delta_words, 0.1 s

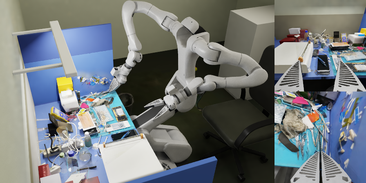R -199 1210 1783, -54 84 -3, -44 -25 86, 2. L 76 1066 1329, -86 39 -32, -34 1 94, 119. Camera 1228, 0 56 83, 100 0 0

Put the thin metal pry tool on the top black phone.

R right 2 up 1 away 1 close 2
